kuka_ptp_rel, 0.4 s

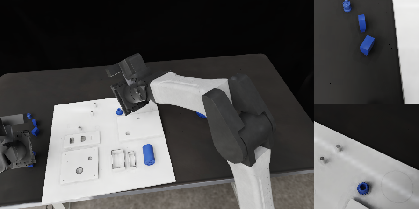R joints 31 117 88 -17 0 0, 448 18 91, 60 37 -71, 51 -86 -1, 34. L joints 18 91 38 7 11 11, 346 340 21, 70 3 -71, 5 -100 0, 11. Camera -117 0 707, 68 -9 -73, -14 -99 -1

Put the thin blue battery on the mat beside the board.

R: PTP_REL {A1 0.16, A2 4.84, A3 7.25, A4 -1.56, A5 0.12, A6 0.10}
R: GRIP(35.7)
L: PTP_REL {A1 0.05, A2 0.00, A3 -0.02, A4 0.11, A5 0.08, A6 0.05}
L: GRIP(32.6)
